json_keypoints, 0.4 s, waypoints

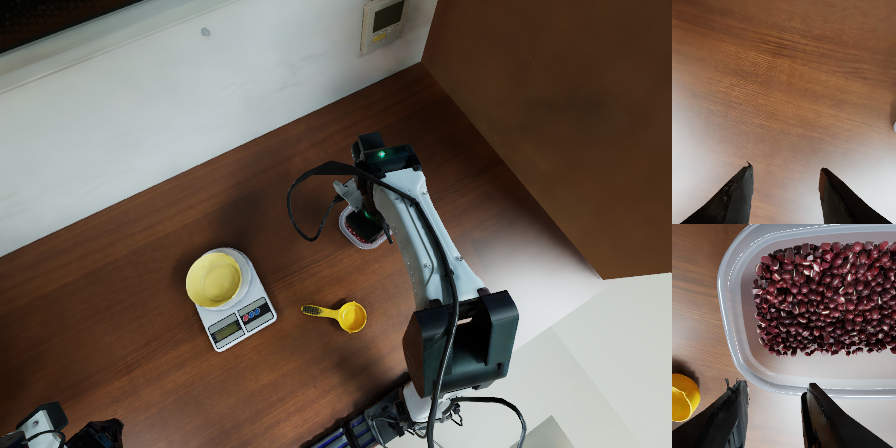R 348 -347 109, -9 4 -100, 21 -98 -6, 28. L 250 228 168, 32 9 -94, 27 -96 0, 41. Camera 226 -196 726, 27 -14 -95, -49 -87 0
{"right": {"points": [357.9, -352.2, 228.8, 342.5, -323.7, 110.8, 352.6, -370.9, 107.9]}, "left": {"points": [211.7, 217.0, 281.4, 257.8, 198.7, 168.0, 241.4, 257.2, 168.2]}}

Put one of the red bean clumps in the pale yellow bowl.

{"right": {"points": [378.1, -357.9, 226.4, 356.9, -337.6, 107.6, 364.3, -384.0, 107.7]}, "left": {"points": [211.6, 216.8, 281.5, 257.7, 198.4, 168.1, 241.3, 256.9, 168.3]}}
